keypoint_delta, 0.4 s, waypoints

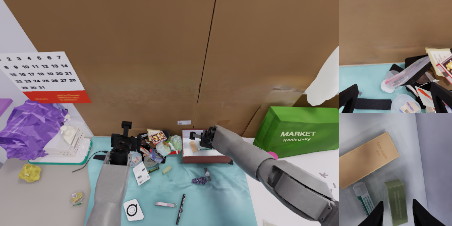R 205 927 521, -11 95 30, 20 -28 94, 35. L -209 722 437, -7 61 79, 99 15 -3, 89. Base. Camera 968, 0 77 63, 100 1 0

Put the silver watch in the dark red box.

R496484499498501499498501499 L500500500505500500496499500 B500500500
